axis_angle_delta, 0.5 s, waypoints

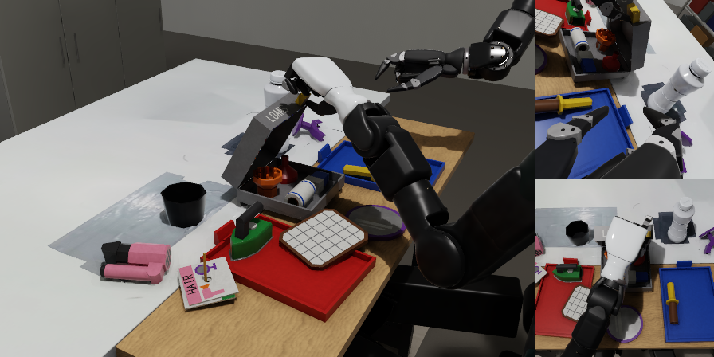R 435 -208 180, 54 69 -48, 83 -36 41, 36, tips 21 67 204, 17 123 203, 3 68 134, -20 76 137, -43 84 138. L 532 -33 207, 74 -51 -44, 42 -16 89, 51, tips 5 77 186, 9 149 182, 20 97 133, 42 104 129, 65 111 125. Camera 57 906 578, 45 -76 -48, -86 -51 1

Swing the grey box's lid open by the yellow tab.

right position: 0.0 0.0 0.1; rotation: -0.27 0.93 0.24 0.4; gripper: 4.0; thumb: 0.0 0.0 0.0; index: 0.0 -0.1 0.0
left position: 5.9 0.2 2.1; rotation: -0.07 -0.63 0.78 1.1; gripper: 4.9; thumb: 0.0 0.0 0.0; index: 0.0 0.0 0.0
